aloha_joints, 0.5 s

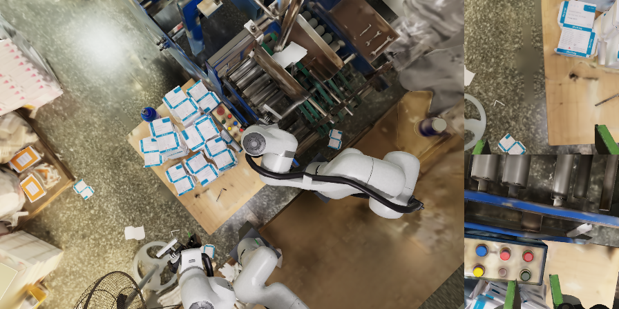R joints 8 -20 17 -118 -12 97 107, 426 -162 437, 10 -29 -95, -98 -19 -5, 30. L joints 6 -60 7 -148 2 116 14, 342 387 475, 46 1 -89, -3 -100 -3, 88. Camera 380 50 1466, 5 -6 -100, -74 -68 0
[0.104, -1.047, 0.129, -2.584, 0.043, 2.019, 0.244, 1.00, 0.144, -0.349, 0.297, -2.064, -0.213, 1.698, 1.866, 0.34]

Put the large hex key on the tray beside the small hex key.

[0.104, -1.047, 0.129, -2.584, 0.043, 2.019, 0.244, 1.00, 0.216, -0.145, 0.480, -2.028, -0.225, 1.778, 2.116, 0.34]
